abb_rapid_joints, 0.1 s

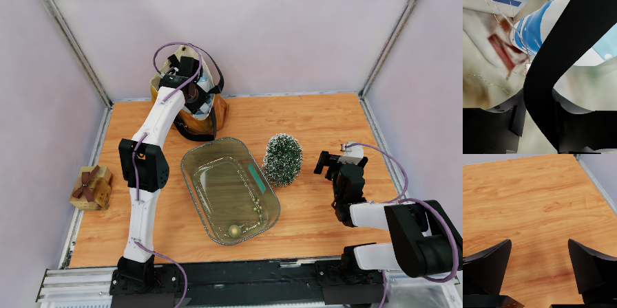R joints 6 78 12 52 17 5, 346 -324 84, 95 -21 -23, -22 -98 -1, 88. L joints -17 136 138 -54 -10 -58, 566 138 158, 62 0 -78, 55 -71 44, 32. Camera -129 38 872, 55 0 -83, -4 -100 -2
T_ROB_R: MoveAbsJ [6.0,78.3,12.0,52.4,17.5,5.4], vmax, fine, tool0;
T_ROB_R: g_MoveTo 88.2;
T_ROB_L: MoveAbsJ [-16.8,135.9,137.6,-54.4,-9.9,-58.0], vmax, fine, tool0;
T_ROB_L: g_MoveTo 32.1;

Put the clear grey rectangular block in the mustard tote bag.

T_ROB_L: MoveAbsJ [-17.5,142.1,142.0,-58.0,-13.4,-70.3], vmax, fine, tool0;
T_ROB_L: g_MoveTo 21.2;
